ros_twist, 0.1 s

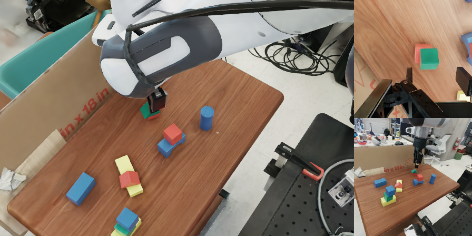R 650 -19 88, 0 1 -100, -89 45 0, 63. Camera 291 331 836, 32 -40 -86, -78 -62 0

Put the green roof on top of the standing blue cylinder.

twist: {linear: {x: -0.006, y: -0.002, z: -0.119}, angular: {x: 0.00, y: 0.00, z: 0.00}}
gripper: {position: 0.063}
